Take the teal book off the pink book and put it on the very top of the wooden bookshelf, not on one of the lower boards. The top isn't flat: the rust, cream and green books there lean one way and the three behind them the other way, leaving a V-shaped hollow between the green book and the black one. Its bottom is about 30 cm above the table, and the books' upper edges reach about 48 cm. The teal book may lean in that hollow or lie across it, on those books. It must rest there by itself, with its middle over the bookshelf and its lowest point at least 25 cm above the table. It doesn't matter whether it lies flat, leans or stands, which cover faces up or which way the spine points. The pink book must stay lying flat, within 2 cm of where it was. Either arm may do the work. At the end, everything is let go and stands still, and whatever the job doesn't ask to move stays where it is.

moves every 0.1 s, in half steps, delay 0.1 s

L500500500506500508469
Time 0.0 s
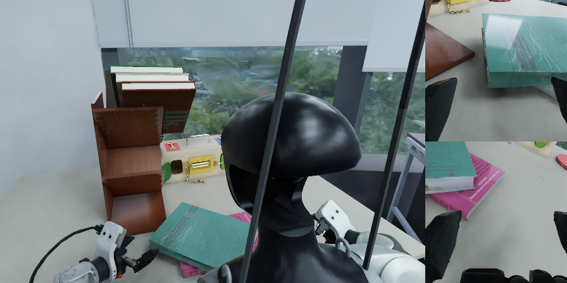C522 R555609375443532576570472565081e587600295 L460616372556523580583494444081e454606293

L500500500512500518469
L502502501527502538482
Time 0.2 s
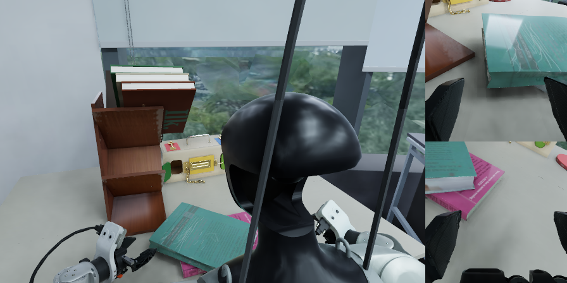C522 R555609375443532576570472565081e587600295 L460616372555523580583497444060e454606293

L504502501539506556500
L504502499550510569500
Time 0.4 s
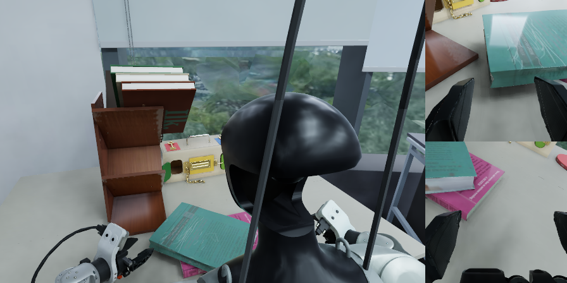C522 R555609375443532576570472565081e587600295 L460616372553522582582511444051e455607292

L504504499551512575500
L507508498552516578500
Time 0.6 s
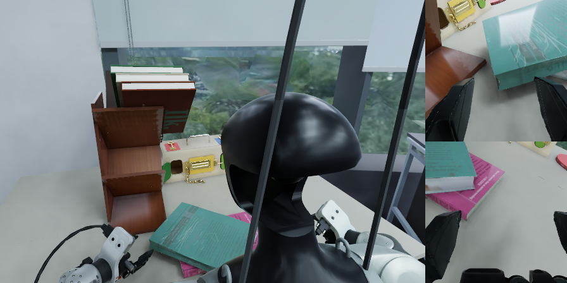C522 R555609375443532576570472565081e587600295 L460617372551521584576536445051e456608292

L509508498552520580500
L509508496552526578500
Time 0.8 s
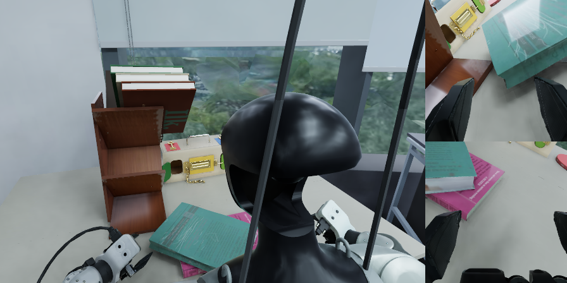C522 R555609375443532576570472565081e587600295 L460617372549520585562560450051e456608293

L510510494552530578500
L506512491550532569500
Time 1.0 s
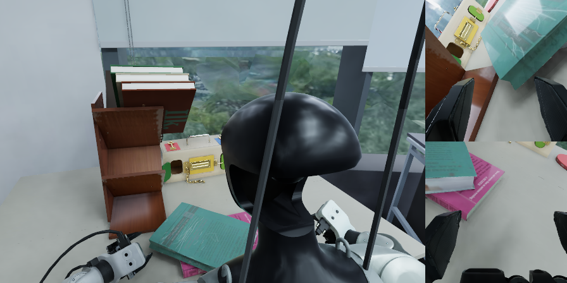C522 R555609375443532576570472565081e587600295 L460617373551518584541581458051e455606297

L512518487544536563500
L510518484535532548500
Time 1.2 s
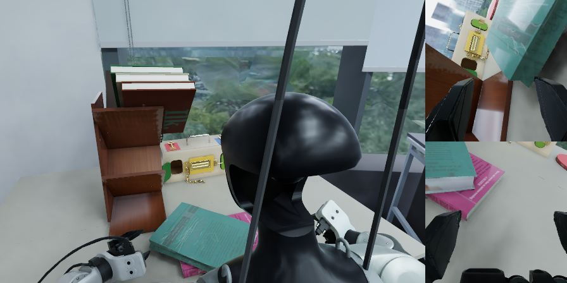C522 R555609375443532576570472565081e587600295 L460616374554515583519594471051e452603302

L508524484525528540500
L505518489516520527500
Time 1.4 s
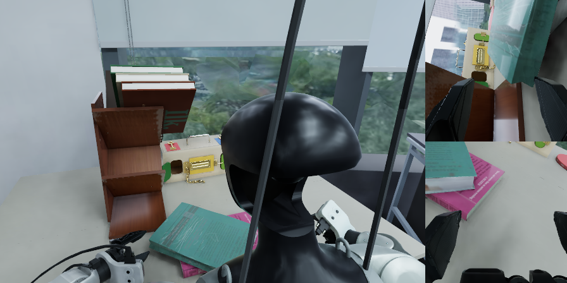C522 R555609375443532576570472565081e587600295 L461617373560514579503598481051e450599305

L504516493511514520500
L502506499506506510500
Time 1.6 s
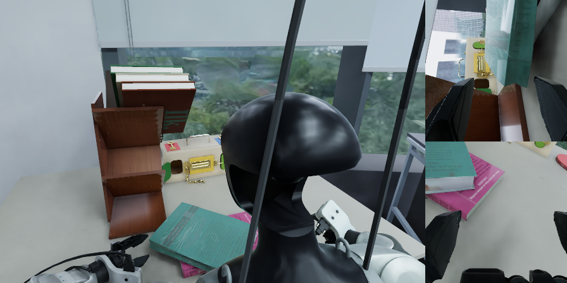C522 R555609375443532576570472565081e587600295 L462619371563515576494599485051e449597306

L499500502503502505500e492488498
L501494504e492490498
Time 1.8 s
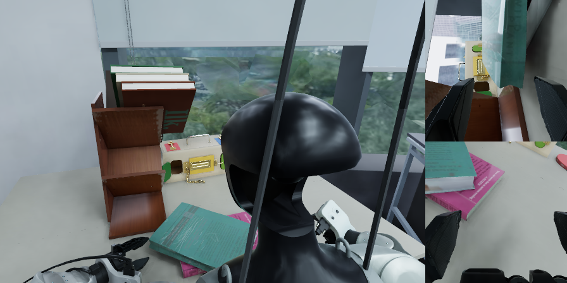C522 R555609375443532576570472565081e587600295 L462620371564516575491599486051e448597306

L501494504
L501496504
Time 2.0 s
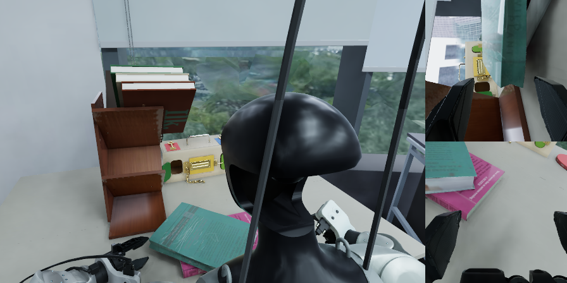C522 R555609375443532576570472565081e587600295 L462620371565517574490599487051e448596306

L498496501
L498496501
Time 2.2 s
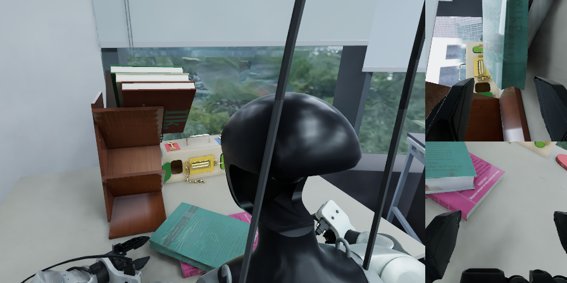C522 R555609375443532576570472565081e587600295 L462620371565516575491599487051e448596306

hold
hold
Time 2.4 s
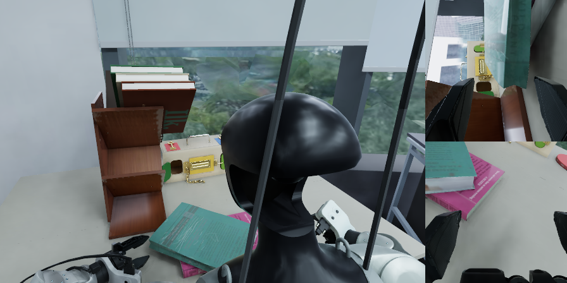C522 R555609375443532576570472565081e587600295 L462619371564515575491599487051e447596306

hold
L506514510
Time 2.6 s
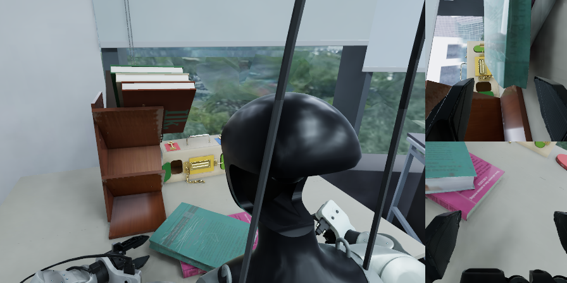C522 R555609375443532576570472565081e587600295 L462619371565515575491599487051e447596306

L513528520500502500500
L530530537
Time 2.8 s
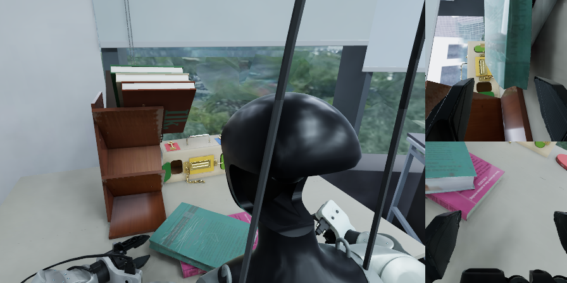C522 R555609375443532576570472565081e587600295 L463620373565514575491599488051e448596307

L540530544
L542516544
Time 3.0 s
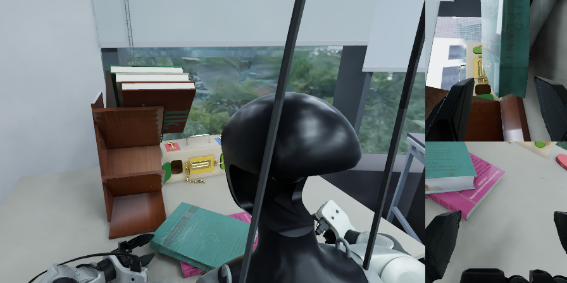C522 R555609375443532576570472565081e587600295 L465622376565514574491599489051e450596311

L533510540
L525506529
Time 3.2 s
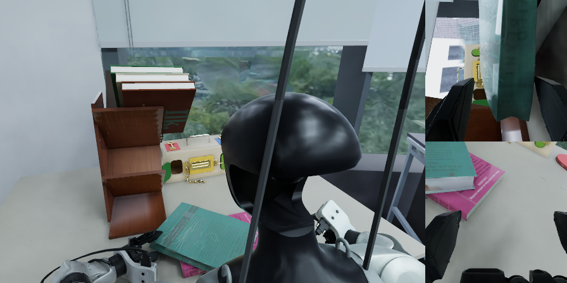C522 R555609375443532576570472565081e587600295 L469623380565515574491599488051e452597314

L521502524
L511500515500500500460
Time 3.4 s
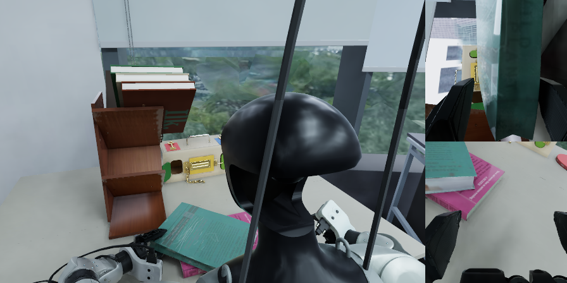C522 R555609375443532576570472565081e587600295 L471624382565516574490599487051e453597316

L506498508502500501460
L503502503500500500463
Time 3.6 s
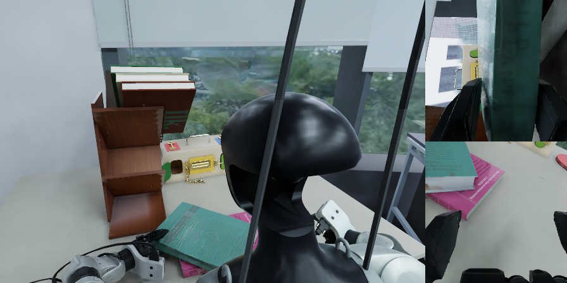C522 R555609375443532576570472565081e587600295 L472623384565515575491599488034e453597317

L504504501499502502469
L504504499498502501470
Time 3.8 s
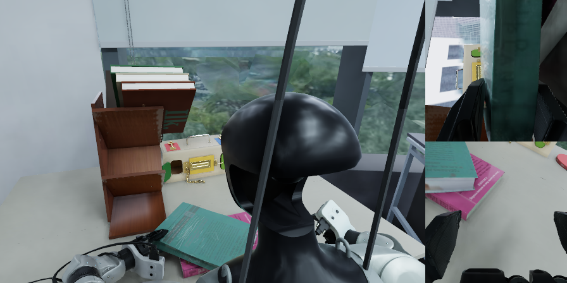C522 R555609375443532576570472565081e587600295 L472623384565515575491599488031e453596317

L504506499498502501470
L502502499502500494490
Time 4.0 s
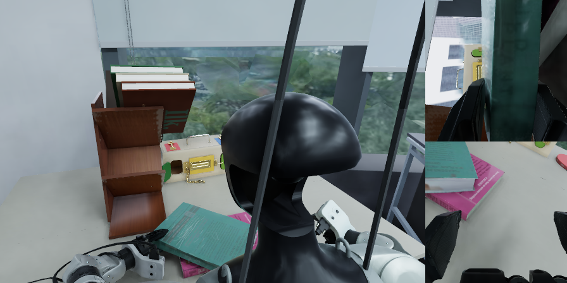C522 R555609375443532576570472565081e587600295 L472623384565514575491599489030e453596317

L501496498505500483490
L501484498506500477490
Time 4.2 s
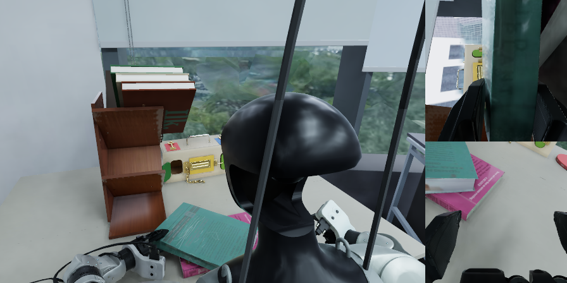C522 R555609375443532576570472565081e587600295 L472623384565513575493599489030e454596318

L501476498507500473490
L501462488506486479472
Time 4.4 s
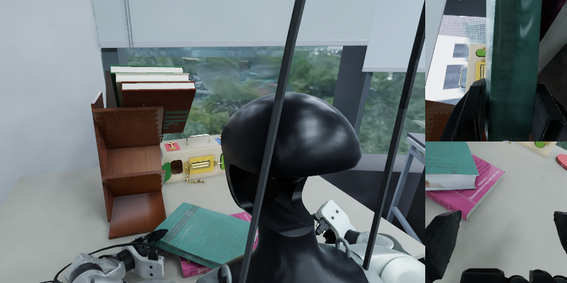C522 R555609375443532576570472565081e587600295 L472622384566507575499600491030e454595319

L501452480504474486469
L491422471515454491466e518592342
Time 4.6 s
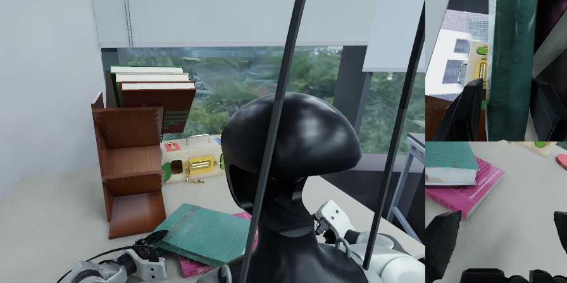C522 R555609375443532576570472565081e587600295 L473623382562506578506599488035e455599315

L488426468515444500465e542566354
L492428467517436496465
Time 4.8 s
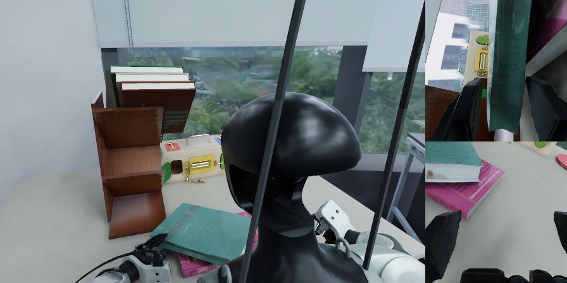C522 R555609375443532576570472565081e587600295 L472621378551507586506599488033e458608300

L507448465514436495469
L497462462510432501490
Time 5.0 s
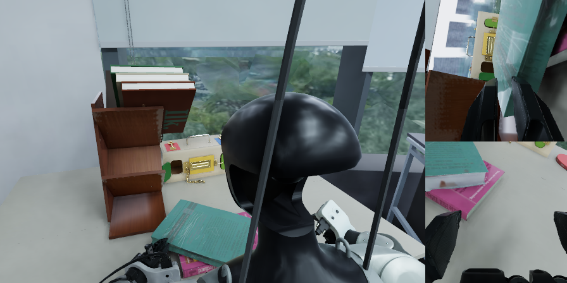C522 R555609375443532576570472565081e587600295 L473617374534504594511599492005e465613289

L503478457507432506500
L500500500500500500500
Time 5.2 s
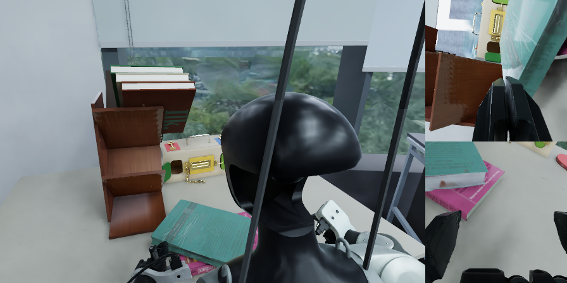C522 R555609375443532576570472565081e587600295 L473616371514502599513599496000e475615282

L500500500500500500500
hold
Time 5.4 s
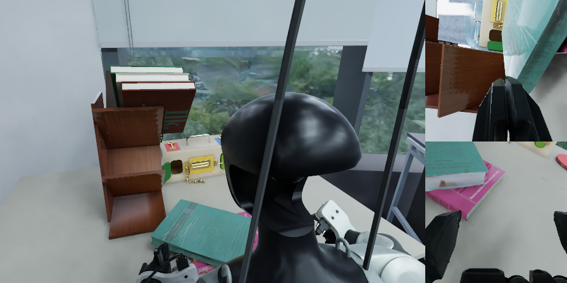C522 R555609375443532576570472565081e587600295 L472615371511502599510599496000e479616280

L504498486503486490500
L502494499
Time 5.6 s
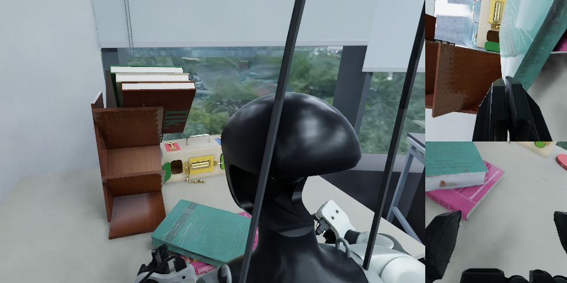C522 R555609375443532576570472565081e587600295 L472616370508503600514599496000e479616280

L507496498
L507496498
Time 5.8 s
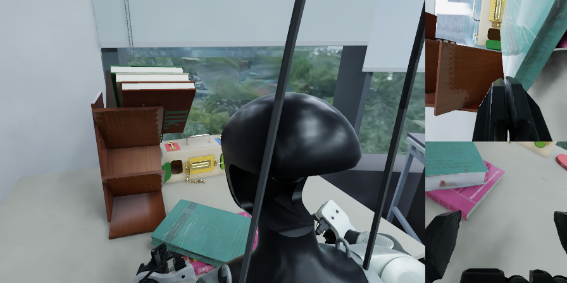C522 R555609375443532576570472565081e587600295 L472616370508503600513599496000e478616280

L502500499499508502540
L496502499497514503540
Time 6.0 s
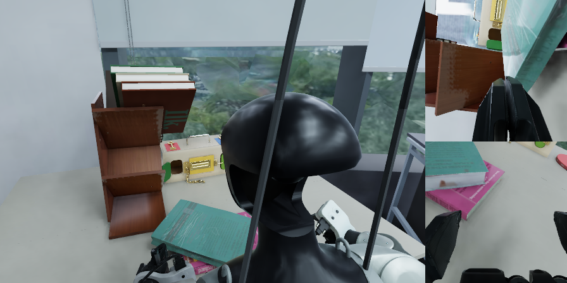C522 R555609375443532576570472565081e587600295 L472616370508502600513599497005e478616280

L483510504494530507539
L469516507492542508519
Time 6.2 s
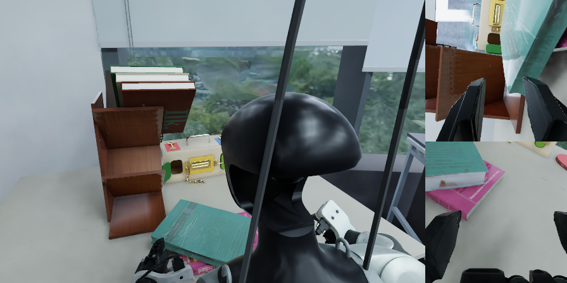C522 R555609375443532576570472565081e587600295 L472616370514504599510599495037e474615281

L460520510491550510506
L460522512492552508500
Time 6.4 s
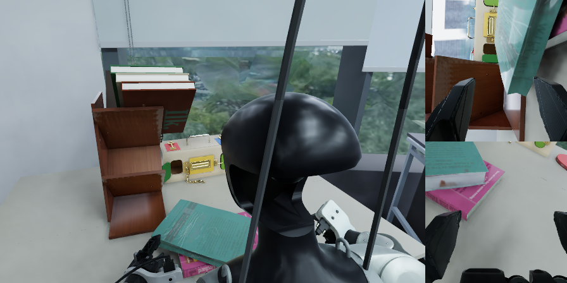C522 R555609375443532576570472565081e587600295 L469617372528508596503600491049e464612284

L464524518492550508500
L469530517492546508500
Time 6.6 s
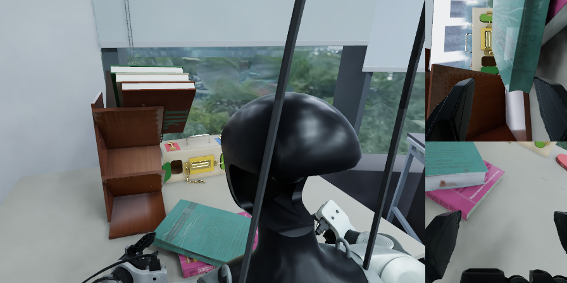C522 R555609375443532576570472565081e587600295 L466618374543510590496600491049e455607292

L478534507490532506500
L482532499489520501500
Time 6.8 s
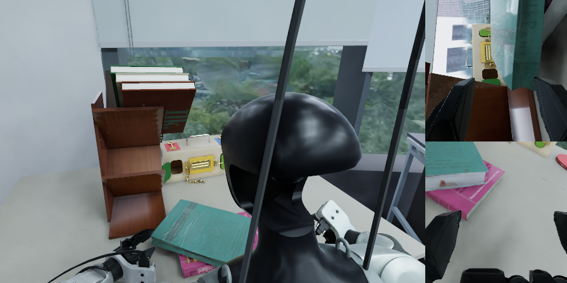C522 R555609375443532576570472565081e587600295 L464619377554512583491599492049e450601301

L489524493492508500500
L490510497
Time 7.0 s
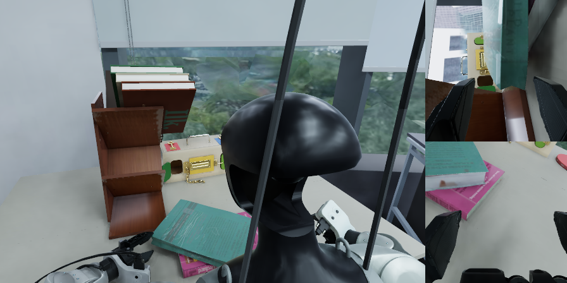C522 R555609375443532576570472565081e587600295 L463622377559515579490599489049e449597306

L492500498
L492494500
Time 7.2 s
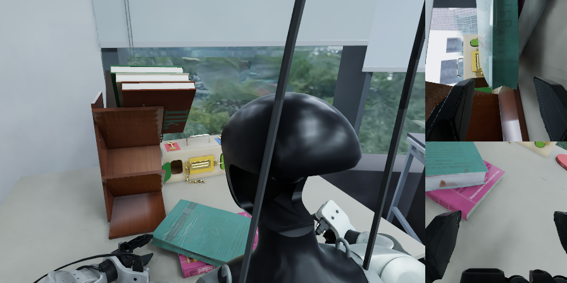C522 R555609375443532576570472565081e587600295 L463623376560516578489599488049e449597307

L493494502
L493492502
